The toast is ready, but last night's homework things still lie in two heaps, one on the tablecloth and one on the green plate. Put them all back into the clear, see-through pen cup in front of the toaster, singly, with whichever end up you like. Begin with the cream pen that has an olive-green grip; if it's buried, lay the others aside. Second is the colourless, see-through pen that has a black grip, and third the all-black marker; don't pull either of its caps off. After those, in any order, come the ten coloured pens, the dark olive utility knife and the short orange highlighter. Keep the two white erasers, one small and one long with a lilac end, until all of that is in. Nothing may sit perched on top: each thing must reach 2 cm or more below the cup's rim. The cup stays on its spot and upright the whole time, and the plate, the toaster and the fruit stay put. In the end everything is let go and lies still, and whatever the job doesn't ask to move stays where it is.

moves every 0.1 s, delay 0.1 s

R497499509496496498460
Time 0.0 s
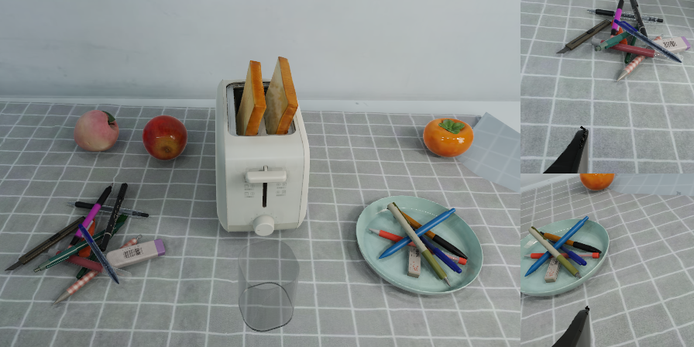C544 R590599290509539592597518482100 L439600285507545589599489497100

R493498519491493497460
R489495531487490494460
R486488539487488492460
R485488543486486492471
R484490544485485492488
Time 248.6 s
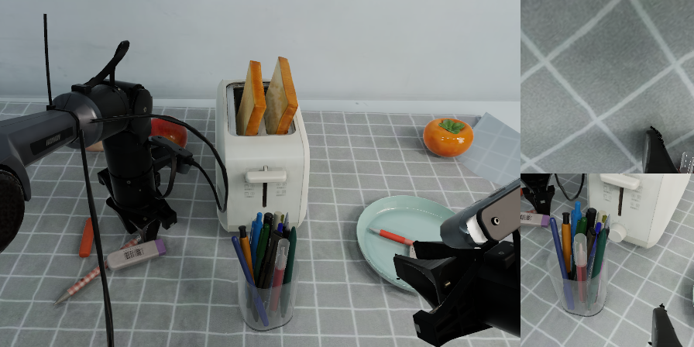C544 R539583310454555570583499556022 L459629353496600496579501439028

L491503486
L491503488
L492503490499500500500
L495503493
L496503493
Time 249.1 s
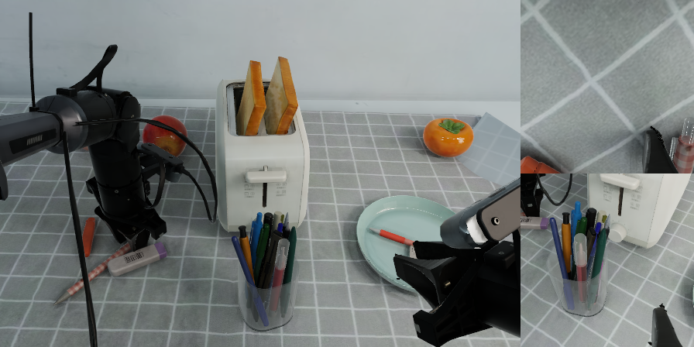C544 R539583310454555570583499556022 L456629349496600496580500439028

L495503492
L494503491
L494503491
L496503493
L498503496
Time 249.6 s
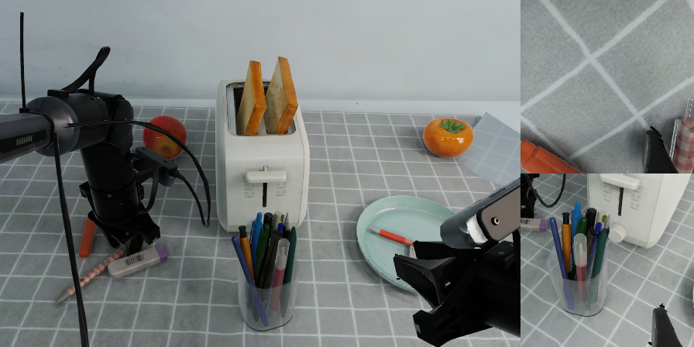C544 R539583310454555570583499556022 L455629347496600495579500439028

L499502497
L499502497
L499502497
L499503497
L499502498
L499502498
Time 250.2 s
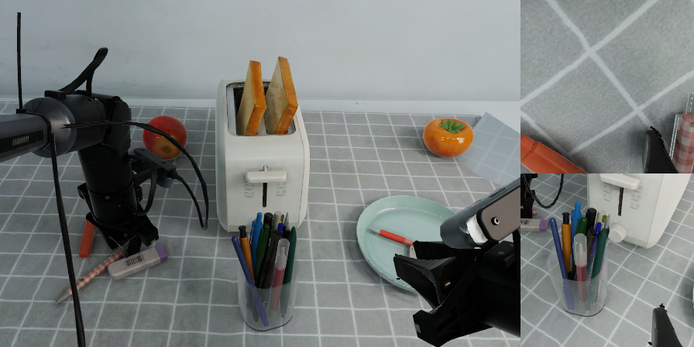C544 R539583310454555570583499556022 L454629346496600496579500439028

L499502498
L499502499
L500502499
L500502499
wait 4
L500501499499500500495
L500501500499500500495
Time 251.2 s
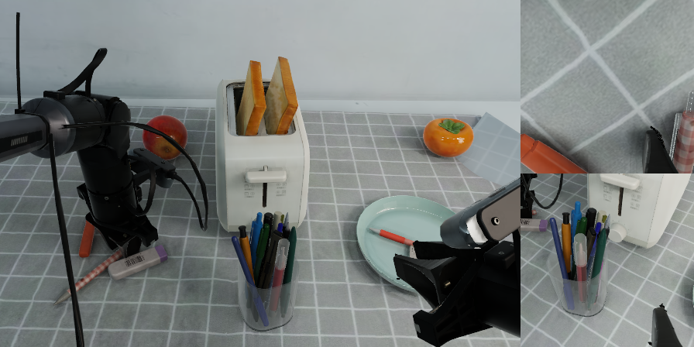C544 R539583310454555570583499556022 L454629346496600496579500439027

L500501500500500500494
L500501501500500500494
L500501501500500500494
L499501500500500500494
L499501501500500500494
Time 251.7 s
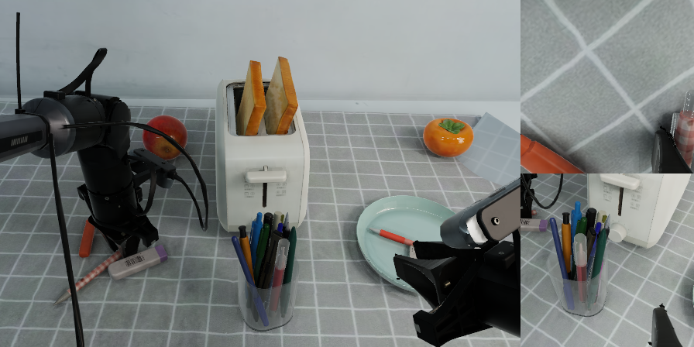C544 R539583310454555570583499556022 L455629346497600495579500439017

L499501501500500500495
L499501500500500500495
L499501500500500500495
L499501500500500500495
L499501500500500500507
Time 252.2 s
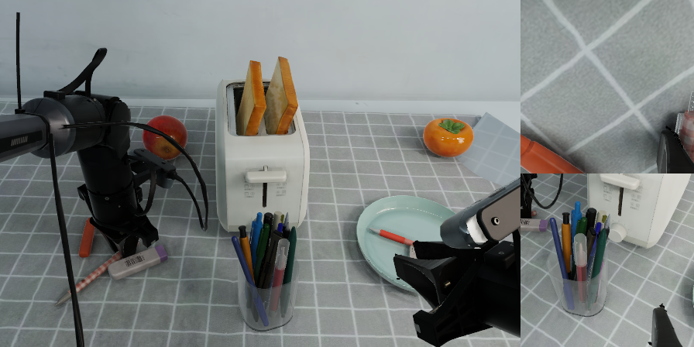C544 R539583310454555570583499556022 L455629346497600495579500439012

L499488500
L499476500
L505460499506500499500
L512445499512500498500
L522442497519500495500
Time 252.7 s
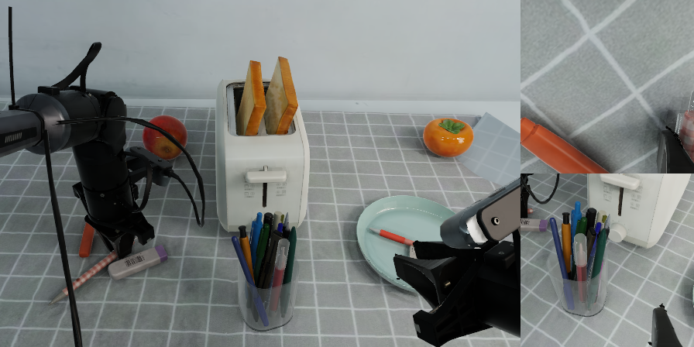C544 R539583310454555570583499556022 L454625345496600495580500440012

L530448495523500493500
L535455494526500491500
L537458495527500489500
L538457495527500487500
L538456495527500486500
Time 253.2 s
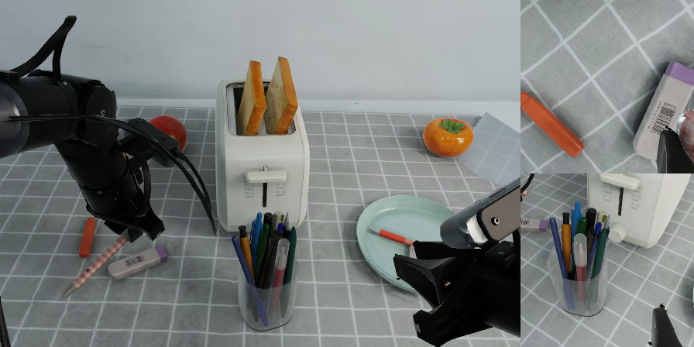C544 R539583310454555570583499556022 L462611341503598521580510440012

L538456495526500485500
L538455494525500483500
L538455494524500482500
L538454493524501481500
L538454492523501480500
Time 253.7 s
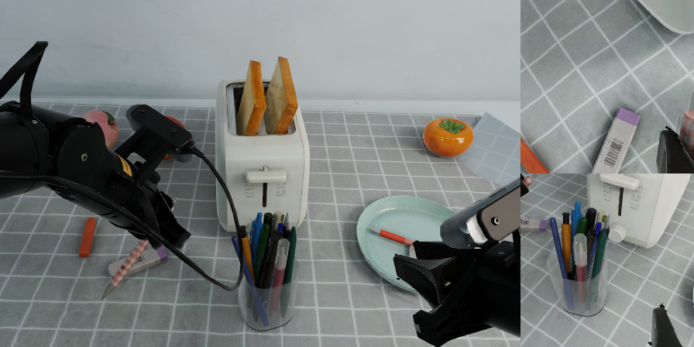C544 R539583310454555570583499556022 L474600337518585549581515443012

L537453492522502479500
L537452491522502478500
L536451491522502478500
L535451490521503478500
L534451490521503478500
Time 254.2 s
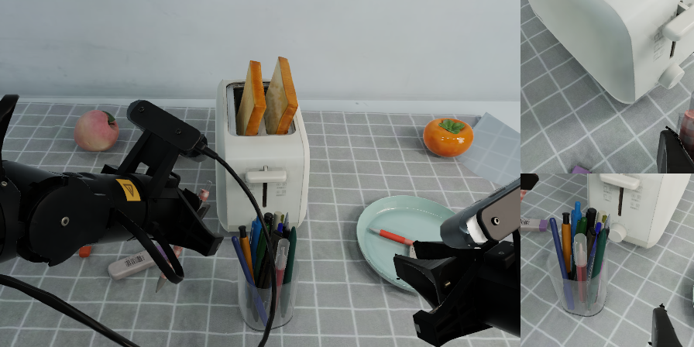C544 R539583310454555570583499556022 L487589333537564567582510444012

L533451489519505477500
L532451488518506475500
L534451486517507474500
L534450485517508475500
L530452486516507476500
